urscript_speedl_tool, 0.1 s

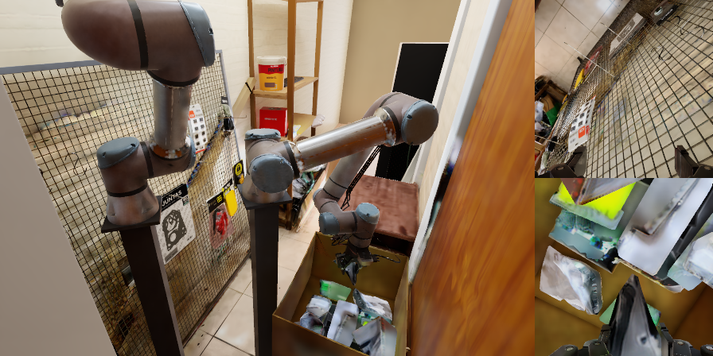R 325 844 821, -4 99 12, -100 -3 -9, 50. L -460 95 1130, -14 87 48, -96 0 -28, 87. Camera 720, 0 46 89, 100 0 0

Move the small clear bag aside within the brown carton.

speedl(in_tool([-0.005, -0.012, 0.268, -0.02, -0.24, -0.77]), a=5) # right
rq_move(226) # right
speedl(in_tool([0.000, 0.000, 0.000, 0.00, 0.00, 0.00]), a=5) # left
rq_move(0) # left
